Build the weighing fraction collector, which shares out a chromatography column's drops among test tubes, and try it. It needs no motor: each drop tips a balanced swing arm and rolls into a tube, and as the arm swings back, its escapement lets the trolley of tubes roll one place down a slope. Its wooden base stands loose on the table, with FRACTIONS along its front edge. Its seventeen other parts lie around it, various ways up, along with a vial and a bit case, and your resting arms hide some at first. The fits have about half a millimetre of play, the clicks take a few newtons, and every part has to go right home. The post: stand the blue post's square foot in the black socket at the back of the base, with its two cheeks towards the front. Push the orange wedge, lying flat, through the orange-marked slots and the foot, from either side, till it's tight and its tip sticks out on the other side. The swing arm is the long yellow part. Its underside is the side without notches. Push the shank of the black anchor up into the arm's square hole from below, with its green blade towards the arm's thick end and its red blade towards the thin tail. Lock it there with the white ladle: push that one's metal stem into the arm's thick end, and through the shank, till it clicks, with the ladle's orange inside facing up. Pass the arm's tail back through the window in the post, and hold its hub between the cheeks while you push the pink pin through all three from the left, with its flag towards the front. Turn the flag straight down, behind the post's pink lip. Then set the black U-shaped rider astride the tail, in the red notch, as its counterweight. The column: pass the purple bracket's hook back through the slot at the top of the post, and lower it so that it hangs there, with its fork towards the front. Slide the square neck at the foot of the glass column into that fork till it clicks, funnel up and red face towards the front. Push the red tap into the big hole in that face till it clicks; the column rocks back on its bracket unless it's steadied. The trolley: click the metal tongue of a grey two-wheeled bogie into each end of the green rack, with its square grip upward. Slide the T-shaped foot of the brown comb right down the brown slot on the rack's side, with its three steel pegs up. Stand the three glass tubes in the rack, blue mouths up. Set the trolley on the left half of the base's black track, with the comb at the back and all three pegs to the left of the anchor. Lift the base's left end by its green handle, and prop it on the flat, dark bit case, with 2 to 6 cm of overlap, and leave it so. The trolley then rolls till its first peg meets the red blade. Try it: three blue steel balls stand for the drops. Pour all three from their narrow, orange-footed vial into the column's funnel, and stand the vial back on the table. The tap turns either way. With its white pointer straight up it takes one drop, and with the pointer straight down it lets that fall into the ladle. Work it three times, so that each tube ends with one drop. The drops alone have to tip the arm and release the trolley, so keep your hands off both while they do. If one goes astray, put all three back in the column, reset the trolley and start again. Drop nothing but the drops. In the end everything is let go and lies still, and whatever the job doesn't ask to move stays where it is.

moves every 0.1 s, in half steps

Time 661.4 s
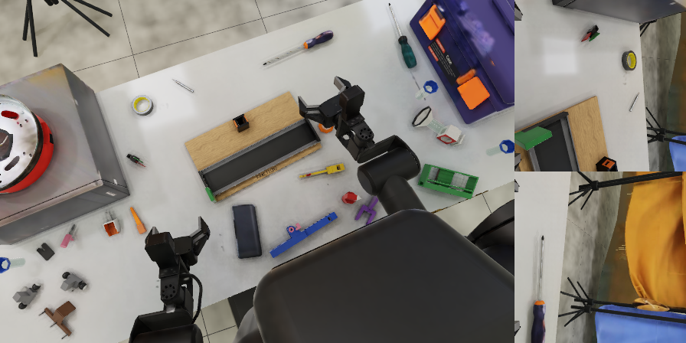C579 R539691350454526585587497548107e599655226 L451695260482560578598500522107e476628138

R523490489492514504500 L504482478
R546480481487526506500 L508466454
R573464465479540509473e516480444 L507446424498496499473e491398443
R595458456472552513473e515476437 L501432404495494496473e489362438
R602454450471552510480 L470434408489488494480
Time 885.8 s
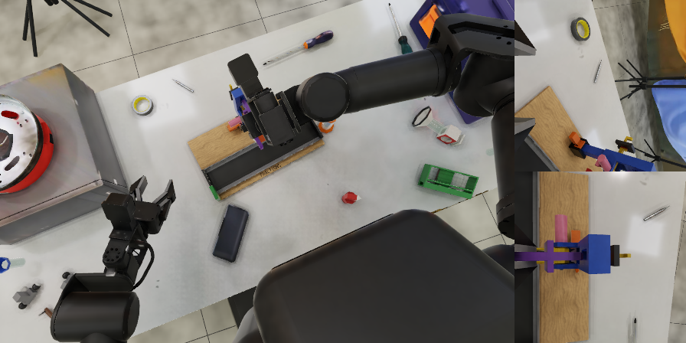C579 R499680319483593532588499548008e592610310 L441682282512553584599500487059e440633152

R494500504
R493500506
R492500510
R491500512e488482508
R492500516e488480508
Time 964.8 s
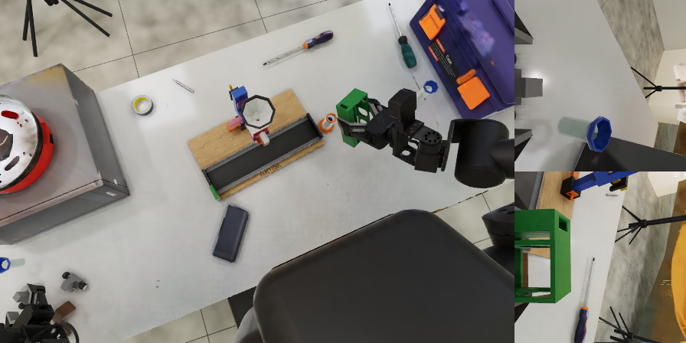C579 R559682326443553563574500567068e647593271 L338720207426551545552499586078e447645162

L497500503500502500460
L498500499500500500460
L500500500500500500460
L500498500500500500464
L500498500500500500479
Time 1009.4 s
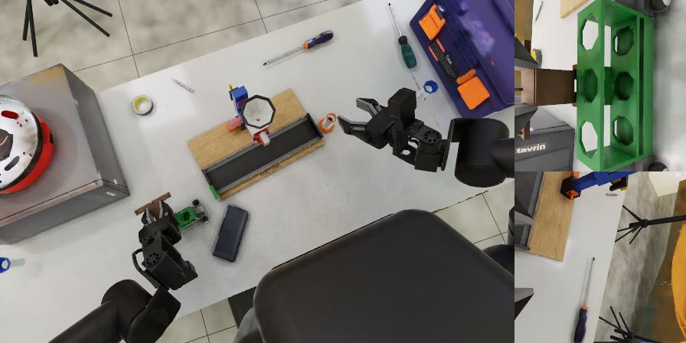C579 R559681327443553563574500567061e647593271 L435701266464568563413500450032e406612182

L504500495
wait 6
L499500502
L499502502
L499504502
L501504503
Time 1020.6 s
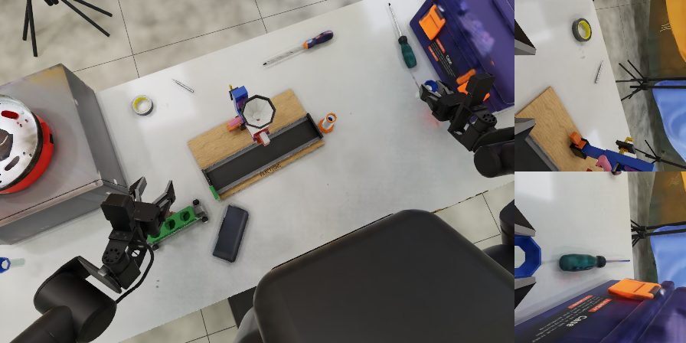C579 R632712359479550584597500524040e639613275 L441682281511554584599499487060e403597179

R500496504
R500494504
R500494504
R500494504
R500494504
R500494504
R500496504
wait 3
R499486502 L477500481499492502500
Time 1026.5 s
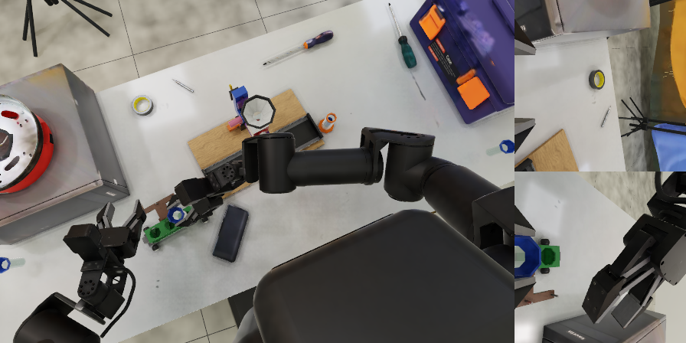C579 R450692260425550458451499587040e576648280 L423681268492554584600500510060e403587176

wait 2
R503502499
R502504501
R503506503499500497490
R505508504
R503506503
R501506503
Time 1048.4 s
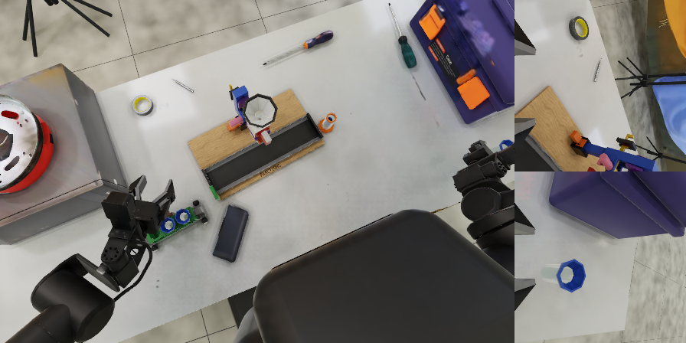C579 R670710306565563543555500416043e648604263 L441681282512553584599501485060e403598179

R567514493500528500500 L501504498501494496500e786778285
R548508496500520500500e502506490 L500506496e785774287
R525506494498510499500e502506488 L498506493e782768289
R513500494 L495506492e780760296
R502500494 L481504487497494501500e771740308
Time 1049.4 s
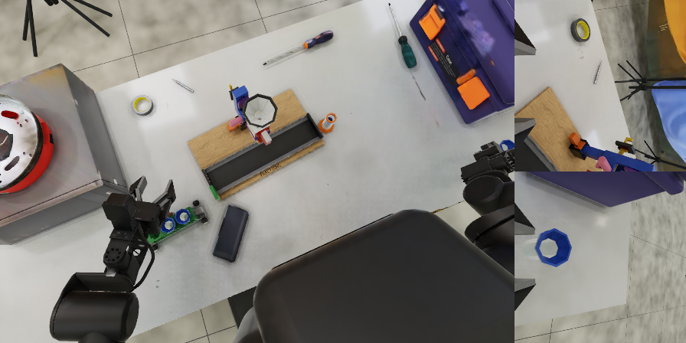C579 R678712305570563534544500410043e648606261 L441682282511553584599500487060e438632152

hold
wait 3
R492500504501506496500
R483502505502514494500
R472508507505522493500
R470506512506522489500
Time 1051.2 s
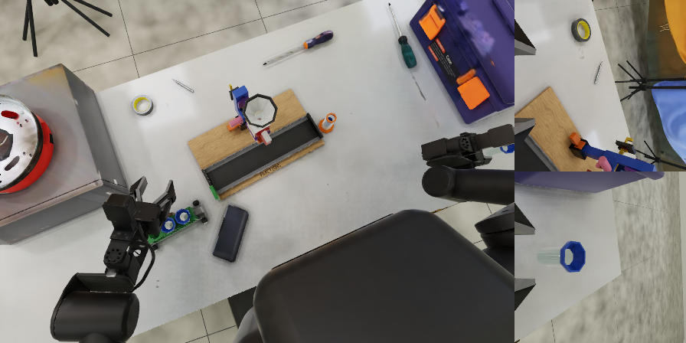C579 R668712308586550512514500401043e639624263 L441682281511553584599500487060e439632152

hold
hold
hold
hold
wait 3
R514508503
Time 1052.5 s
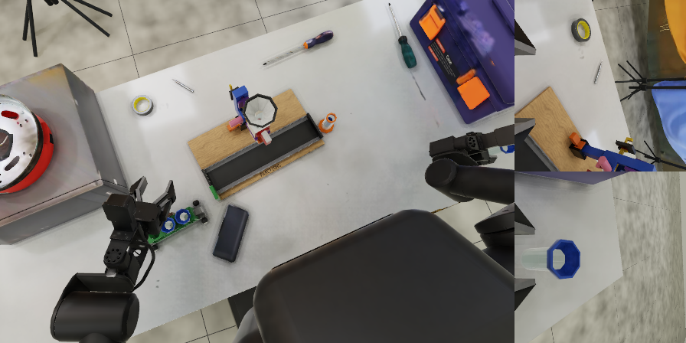C579 R677718310586550512513501401043e637628262 L441682281511553584599500487060e439632152

R532516499
R522512499
R517510500
R515510499
R515508499
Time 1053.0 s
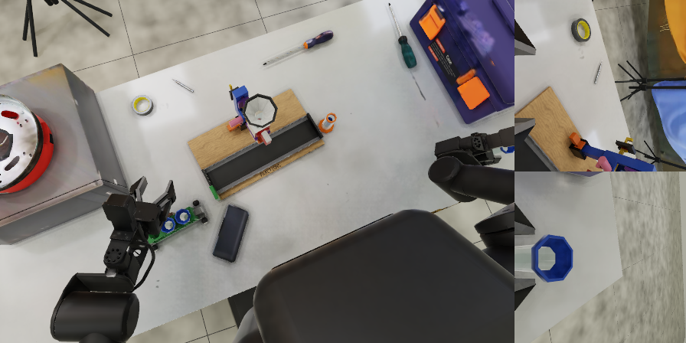C579 R682721311586550511513500401043e635630261 L441682281511553584599500487060e439632152

R513508499
R513506499
R511508500
R513506500
R507504498500502500460
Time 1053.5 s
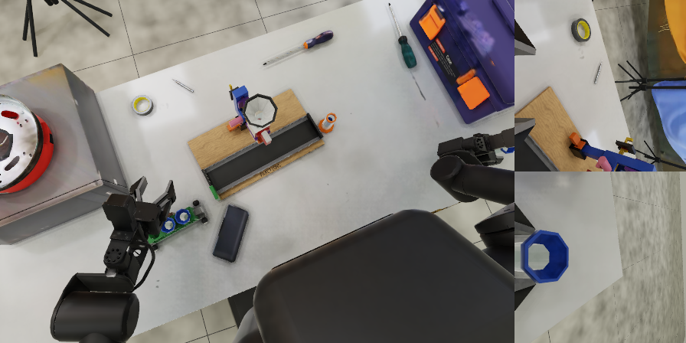C579 R685722311586550511513500401037e634631261 L441682281511553584599500487060e439632152

R502502501500502500460
R500502500500500500470
R500502500500500500473
R498502499500500500473
R498502499500500500473
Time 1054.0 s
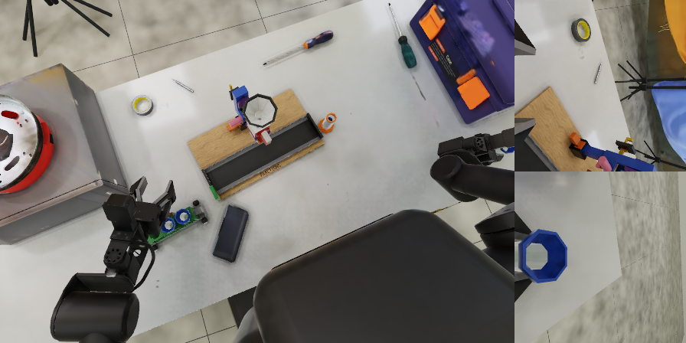C579 R686722311586549511512500401028e635631261 L441682281511553584599500487060e438631152

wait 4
R500488500 L529496491497516503500
R500474500 L557494483493530506500
R459456496498480495490 L593492474490546509500
R414450490493460489490 L621492468488558510500
R385472477486450491490 L629494467487564512500
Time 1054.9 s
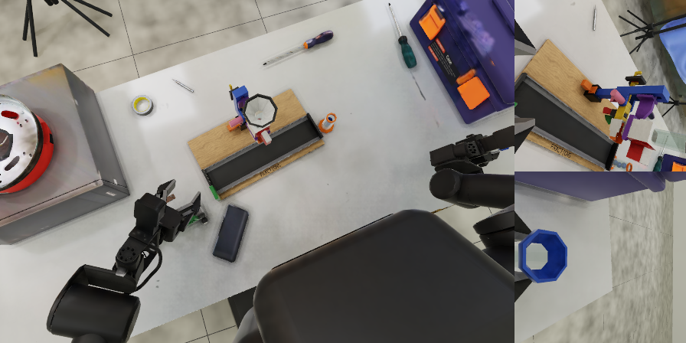C579 R673714310585546526531497405028e639625260 L462680276536561571587504452060e427625156

R383480476487446489490 L628494470487562512500
R380486479489446490490 L618500481490554511500
R380488479489448490490e504504482 L609506493493546508500
R393490484489454490490e507504470 L577514505496530505500
R410494479491462490490 L550514514499516502500
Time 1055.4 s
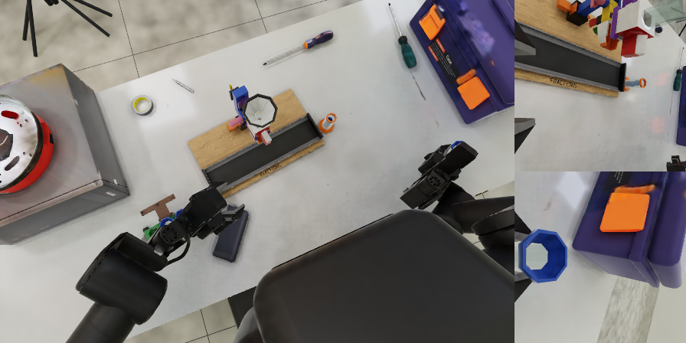C579 R641710307569541560570483431028e640625257 L488682272555569547562505421060e419629173

R401492480491458490490 L523512508
R387492476489454490490 L508504503
R381492475489450490490
R378492478489448490490 L497502501
R375494480489448490490 L497502501
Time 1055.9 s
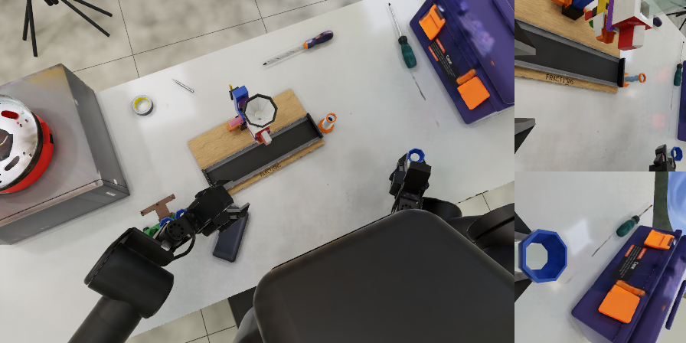C579 R610708301540542582591469472028e642625250 L490683273556569546560505420060e419631175

R374492483491448490490e502500482
R373492485491448490490e504500478
R380492479489450490490
R377490482489448490490
R373490485492446488490
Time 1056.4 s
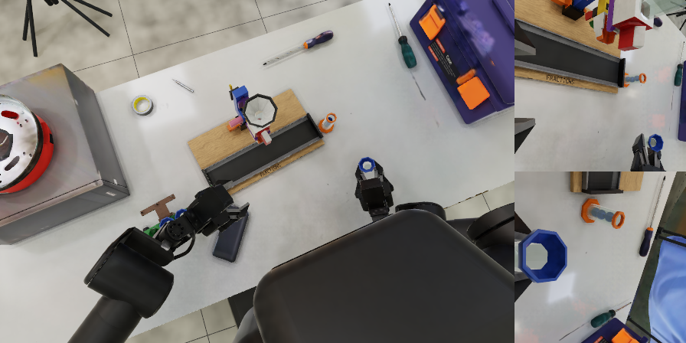C579 R576707296501549587589459521028e641626250 L490683273556569546560505420060e419631175

R371490487492446488490e490512505
R371490485491448490490e488518504
R373486485490450492490
R371488487491448490490
R368486488493448491490
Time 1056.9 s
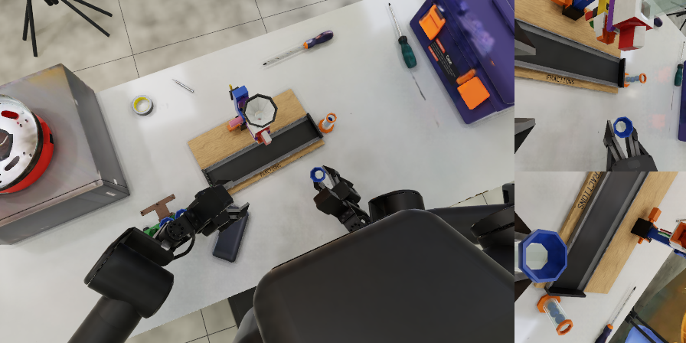C579 R543707290466559573561455565028e635632254 L490683273556569546560505420060e419631175

R366486487492448493490
R366486487492446493490
R368486488493446491490
R380484490495452492490e428538550
R388484493496456494490e426530551
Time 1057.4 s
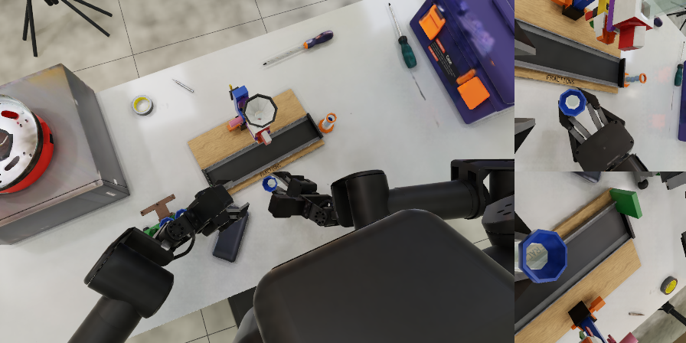C579 R510706285443569544519458589028e621641266 L490683273556569546560505420060e419631175

R417490493495468496490
R444492501499480497490
R475498504501490498490
R492498504
hold
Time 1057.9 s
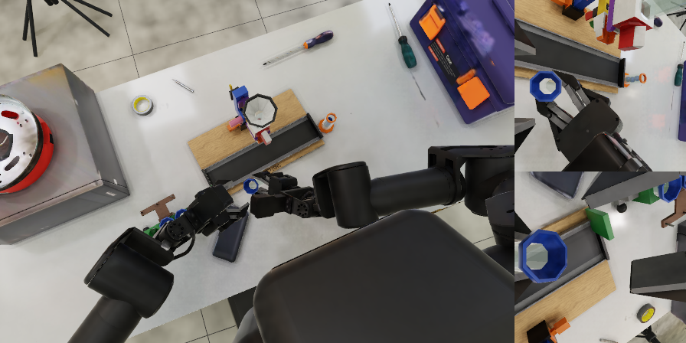C579 R500705284439571536506459591028e612643272 L490683273556569546560505420060e420631176

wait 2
L507510505
L514518509
L519524513502498501500
L522528516
L524528517
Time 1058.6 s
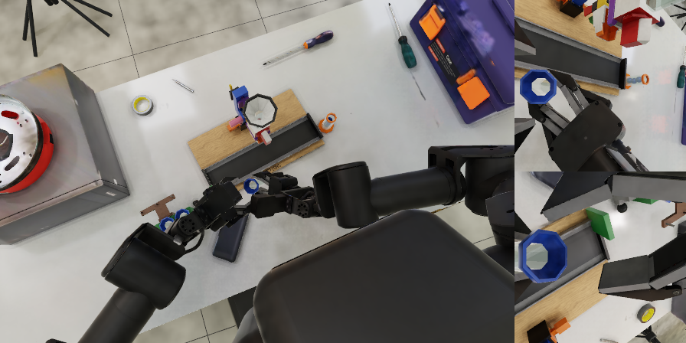C579 R501705284439571536506459591028e612643272 L494689276555569547561506421060e423636178

L520522516
L515516512
L510512508
L508510507
L509508505
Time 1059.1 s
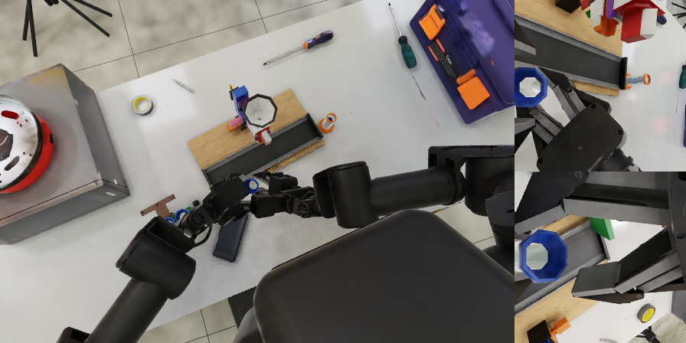C579 R501705284439571536506459591028e612643272 L497693279555569548561506421060e426640181

L509508505
L509508505
L507506505
L505506504
L502506505
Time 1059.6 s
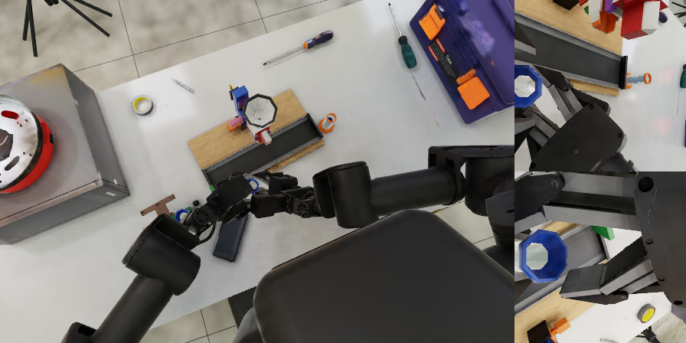C579 R501705284439571536506459591028e612643272 L498695280555569547561506421060e428642182

L503504503500500500460
L502500501500500500460
L502500501500500500460
L500500500500500500461
L500498500500500500461
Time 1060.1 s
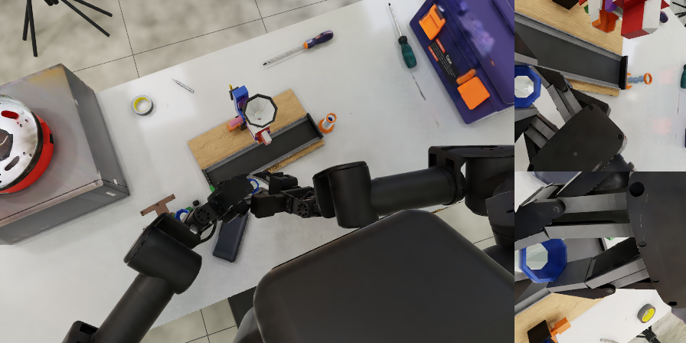C579 R501705284439571536506459591028e612643272 L499695281555569547561506421040e428642183

L500498500500500500461
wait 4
R500500500500500500516
R500500500500500500516
R500500500500500500513
hold
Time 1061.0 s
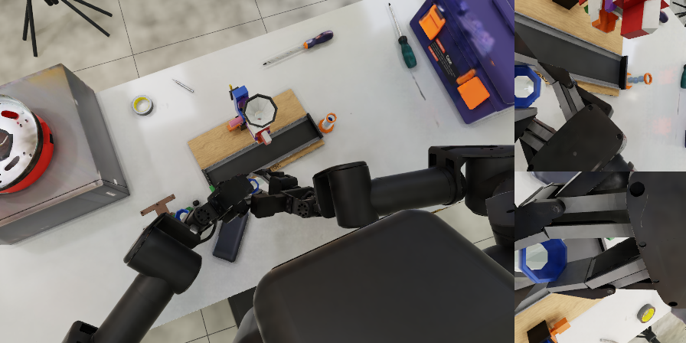C579 R501705284439571536506459591041e613643272 L499695281554569547561506421040e428642183

hold
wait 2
R508492496
R515484493
R526474486
R531466479
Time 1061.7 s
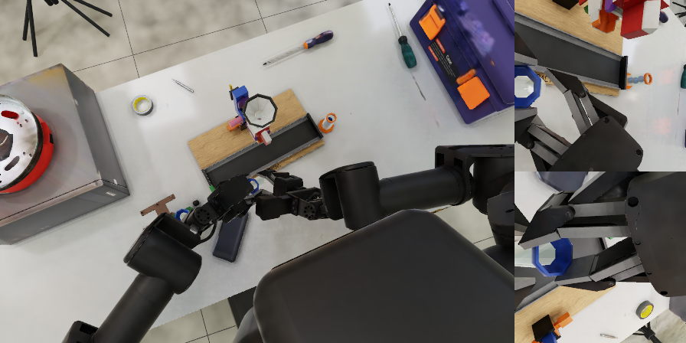C579 R504700283439571536506459591041e617640272 L499695281554569547561506421040e428642183

R552458491496506505500
R570452507495512509500
R588460539493522512518
R589466558489530519518
R596478574489532519512
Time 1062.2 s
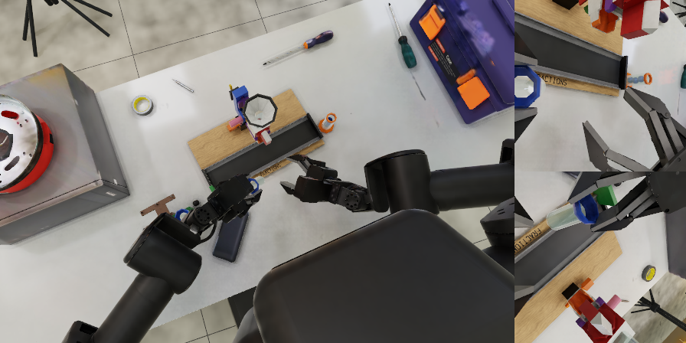C579 R522689291436564542528468591058e636624269 L499695281554569547561506421040e427642182

R595482578489532519500
R596488582489532519500 L483484487
R595488584489532519500 L467466473
R595490584489534517500 L441452459495502507490
R591490583489534517500 L422442450494502511490
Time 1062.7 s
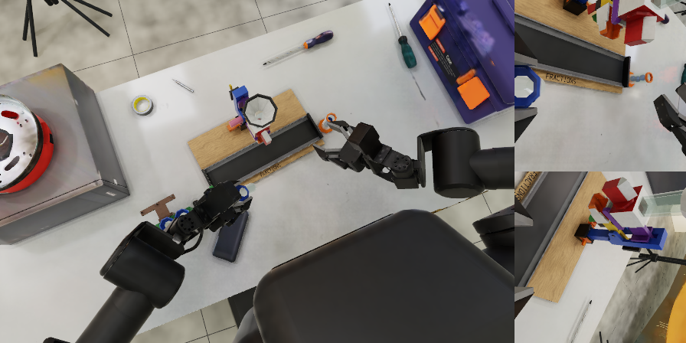C579 R544683313438556555559487580059e646601270 L490687274554571545560505420040e421633178

R583492575489530517500 L407444453493502514490
R577494569492526516500 L400454453490504516490
R556498550493520512500 L402464460487504517490
R540502532495514507500 L407472464487506519490
R521502512497506503500 L408478466486506520490
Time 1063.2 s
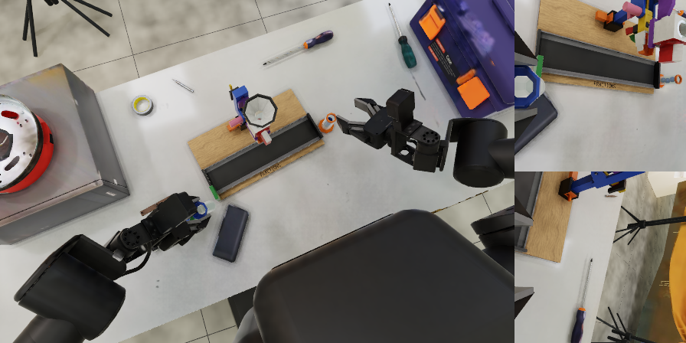C579 R558681327443552563574499568059e647594271 L467676263545582535556504417040e408608171

R510504502 L406482465485506522490
R503506497 L397492462483506524490
R503506497 L389498461481504523490
R503504497 L390522464481502523490
R501504496 L396542464483504524490
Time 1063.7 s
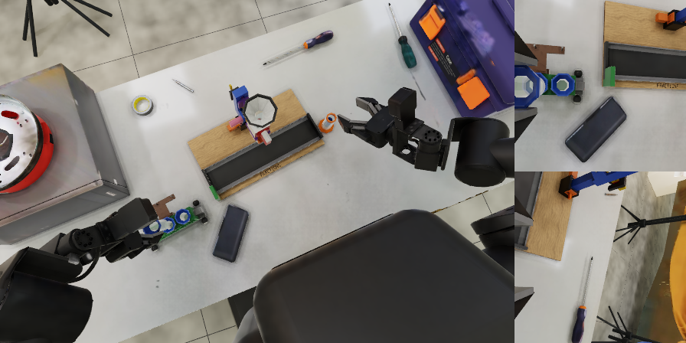C579 R559681327443552563574499567059e647593271 L440677253528594518550502413040e409601165

R501504496 L426568470486504516490
R501504496 L454584481490502509490
R501504496 L478572485494500504490
R501504496 L492552488
R501504496 L498526495
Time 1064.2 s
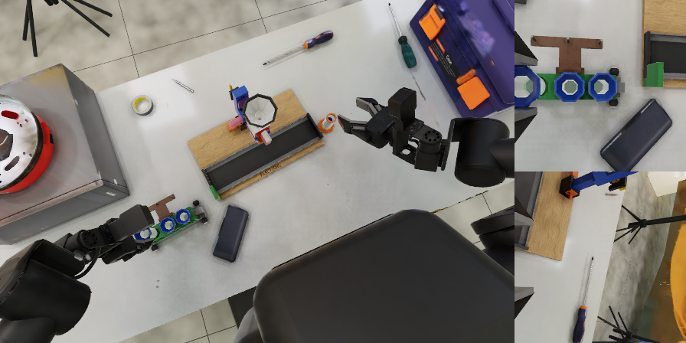C579 R559681327443552563574499567059e647593271 L432692250523597513549500413040e406598170

L497508497
hold
hold
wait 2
L500504500
L502506501
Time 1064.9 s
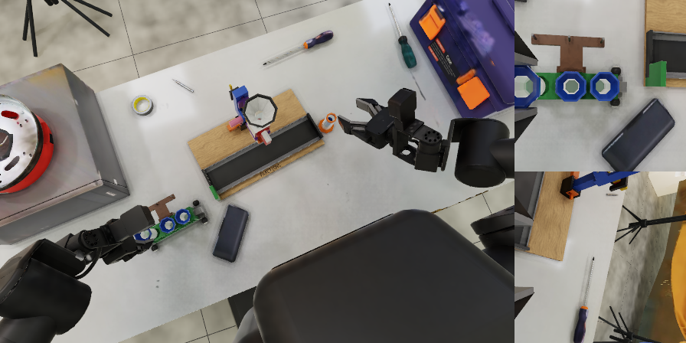C579 R559681327443553563574499567059e647593271 L431693250522597513549500413040e406598170

L501506503
L499504502
L499504502
L499506502
L499506502
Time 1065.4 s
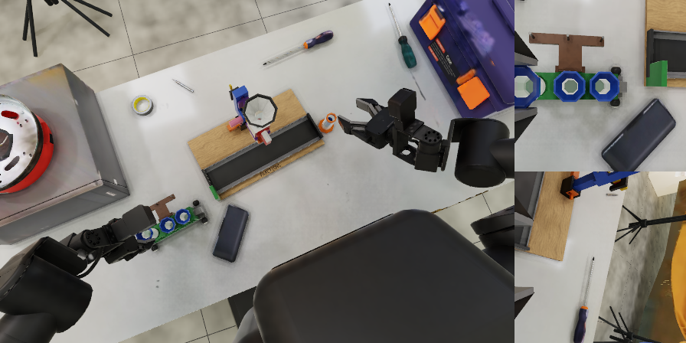C579 R559681327443553563574499567059e647593271 L432694250522597513549500413040e405597172

L500504500
L500504500
L499506502
L499506502
L499504502
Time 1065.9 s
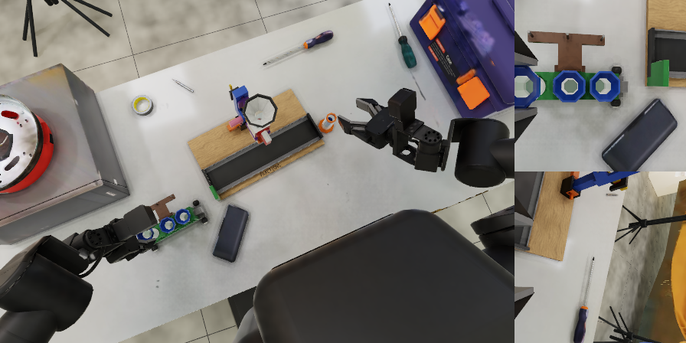C579 R559681327443553563574499567059e647593271 L432696250522597512549500413040e405597173

L500508500
L499512502
L498512499
L498512499
L500512500
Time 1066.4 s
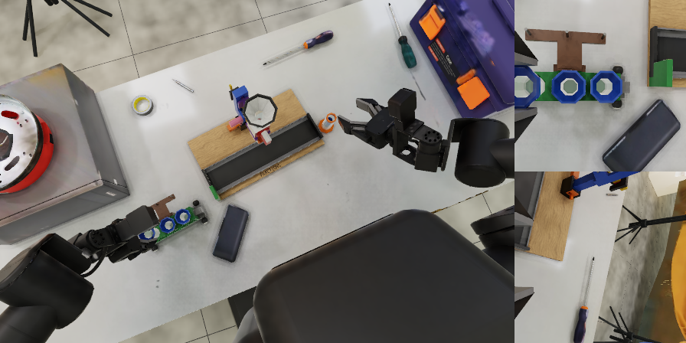C579 R559681327443553563574499567059e647593271 L432698250522597513549500413040e404596176

L500510500
L498512499
L498512499
L498512499
L500512500
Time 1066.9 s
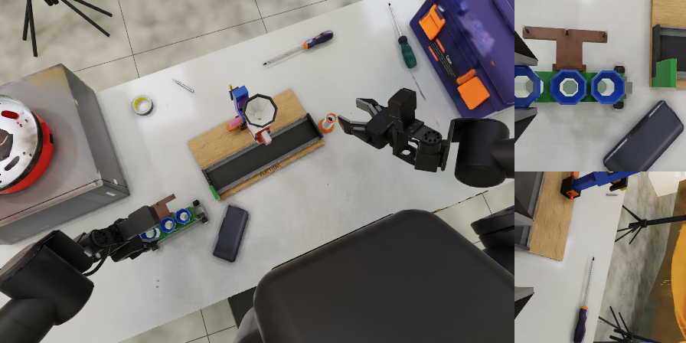C579 R559681327443553563574500567059e647593271 L432701250523597513549500413040e402594179

L500514500
L499512497
L497512497
L499514497
L499514497
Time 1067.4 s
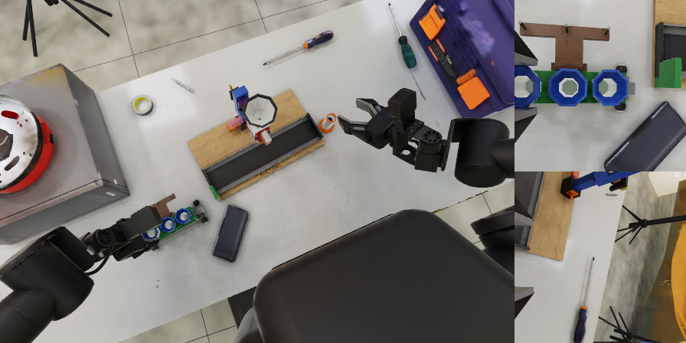C579 R559681327443553563574500567059e647593271 L432704250523597513549500413040e401592184

L499510497
L499508497
L501508498
L501508498
L500506500
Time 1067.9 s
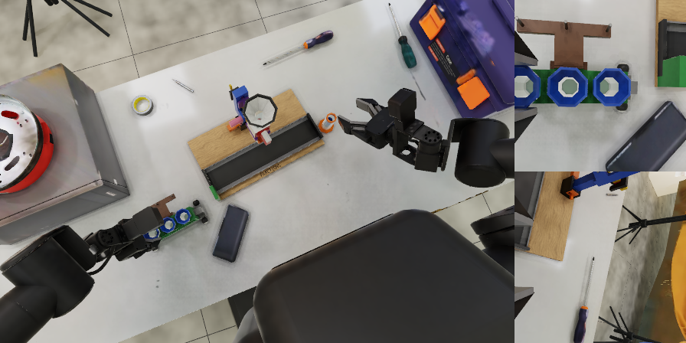C579 R559681327443553563574500567059e647593271 L432706250522597513549500413040e400591187

L498506499
L498506499
L500508500
L500506500
L500506500
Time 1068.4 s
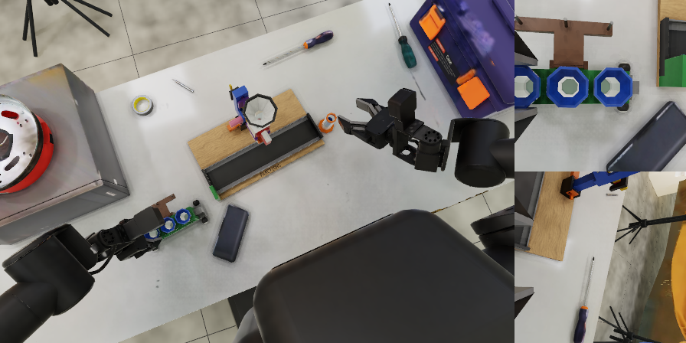C579 R559681327443553563574500567059e647593271 L432707250522597513549500413040e400590189

L500504500
hold
hold
hold
L498502499500500500517
L498502499500500500517
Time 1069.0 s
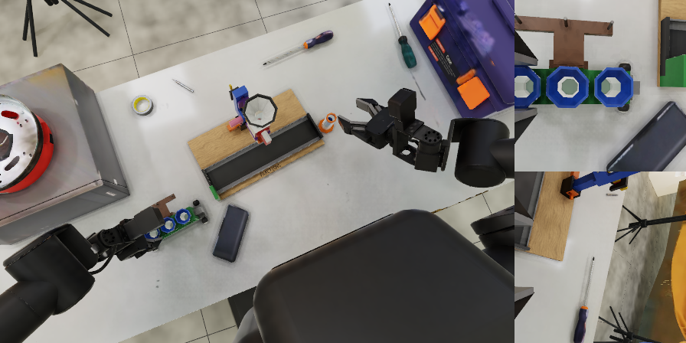C579 R559681327443553563574500567059e647593271 L432708250523597513549500413046e400590190

L500500500500500500515
L500500500500500500505
hold
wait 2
L498486499
L494474498
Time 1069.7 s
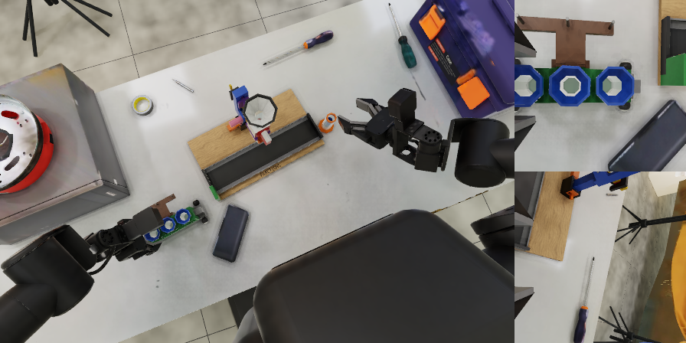C579 R559681327443553563574500567059e647593271 L431706249522597512548500412056e401592186

L485462494505500493500
L477456492509498488500
L470484489515494476500
L459508489521498465500
L450530475519496466500
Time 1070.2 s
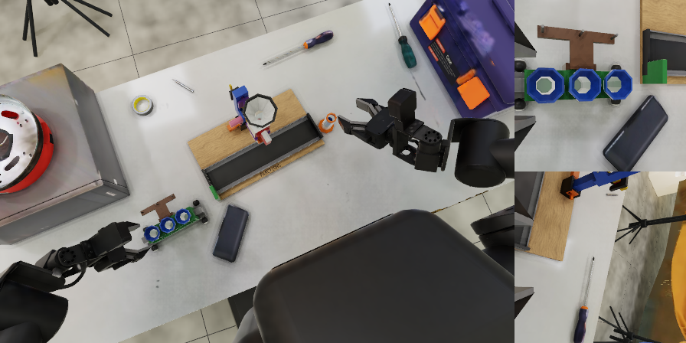C579 R559681327443553563574500567059e647593271 L426701247540589521547500412056e410602165

L451534476518496468500
L459532478515498471500
L462530482510498478500
L474524490509498482500
L481516499509498486500
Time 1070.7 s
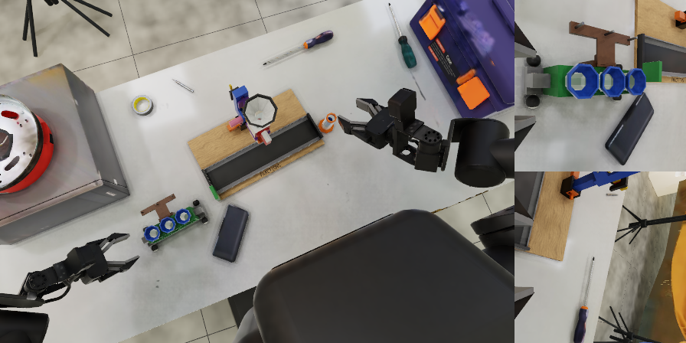C579 R559681327443553563574500567059e647593271 L418708241560573532548499412056e412614168

L487506506507498494500
L493502506
hold
hold
hold
L511510506
